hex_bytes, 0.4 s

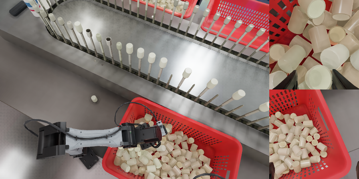R 287 630 -131, 35 87 35, 68 2 -73, 98. L 81 851 113, 44 88 17, 37 0 -93, 42. Camera 937, 0 92 38, 100 0 0

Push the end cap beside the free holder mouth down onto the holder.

800800800800800800000A0C73C4C07E181F7F38EF
